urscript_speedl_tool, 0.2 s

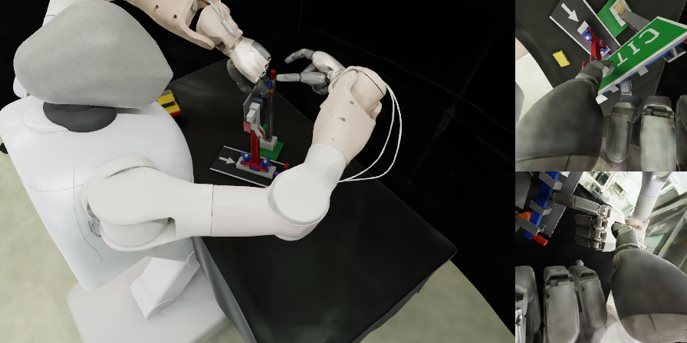R 71 562 759, -88 41 23, -30 -10 -95, 73, tips -57 -56 201, -54 -142 201, -22 -78 97, -3 -80 91, 16 -85 80. L -10 653 794, 14 96 23, 94 -6 -34, 21, tips -42 81 194, -41 111 194, -25 78 97, -3 80 93, 15 86 83. Camera 950, -1 79 61, 100 1 0

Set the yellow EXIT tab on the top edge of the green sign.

speedl(in_tool([0.000, 0.000, 0.000, 0.00, 0.00, 0.00]), a=5) # right
rq_move(54) # right
set_thumb([0.000, 0.000, 0.000]) # right
set_index([0.000, 0.000, 0.000]) # right
set_middle([0.000, 0.000, 0.000]) # right
set_ring([0.000, 0.000, 0.000]) # right
set_little([0.000, 0.000, 0.000]) # right
speedl(in_tool([0.001, 0.000, -0.022, -0.01, 0.00, -0.01]), a=5) # left
rq_move(191) # left
set_thumb([0.000, 0.000, 0.000]) # left
set_index([0.000, 0.000, 0.000]) # left
set_middle([0.000, 0.000, 0.000]) # left
set_ring([0.000, 0.000, 0.000]) # left
set_little([0.000, 0.000, 0.000]) # left
